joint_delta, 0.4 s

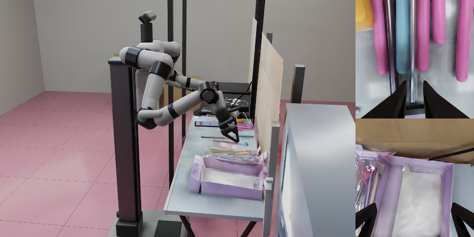R joints 10 36 31 -134 65 89 19, 467 -346 241, 55 1 -83, 0 -100 -1, 89. L joints 8 46 3 -102 32 63 -11, 442 383 19, 30 -4 -95, -10 -99 0, 19. Torso joints 685. Base. Camera 371 -1763 828, -10 93 -34, 99 11 0

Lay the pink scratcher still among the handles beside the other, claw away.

L493492491515492491498501 B500500500
